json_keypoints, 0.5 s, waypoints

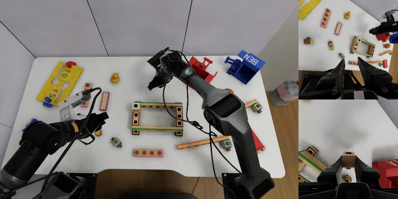R 441 -16 64, 15 14 -98, 65 -76 -1, 31. L 194 208 242, 40 -23 -89, 32 -87 37, 38. Camera 12 8 854, 40 3 -92, 0 -100 -4
{"right": {"points": [422.7, -33.8, 181.4, 424.5, 2.7, 64.4, 457.6, -35.7, 63.9]}, "left": {"points": [145.6, 235.7, 348.2, 203.1, 183.0, 252.5, 184.4, 233.6, 231.0]}}

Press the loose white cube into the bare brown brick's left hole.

{"right": {"points": [375.9, -72.2, 260.3, 415.8, -47.6, 149.4, 418.1, -67.4, 147.7]}, "left": {"points": [145.6, 235.7, 348.3, 203.2, 183.0, 252.6, 184.4, 233.5, 231.1]}}
